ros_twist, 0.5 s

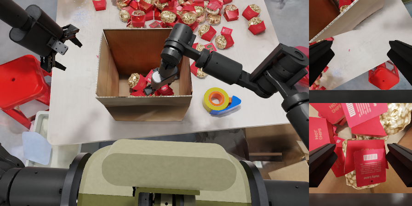R 413 25 124, 16 10 -98, 55 -83 1, 72. L 389 306 390, 19 -12 -97, -83 51 -23, 76. Camera 22 10 978, 35 4 -94, 5 -100 -2

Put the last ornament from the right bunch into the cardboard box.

right_twist: {linear: {x: 0.046, y: 0.021, z: 0.206}, angular: {x: 0.10, y: -0.07, z: -0.05}}
right_gripper: {position: 0.078}
left_twist: {linear: {x: 0.000, y: 0.000, z: 0.000}, angular: {x: 0.00, y: 0.00, z: 0.00}}
left_gripper: {position: 0.078}
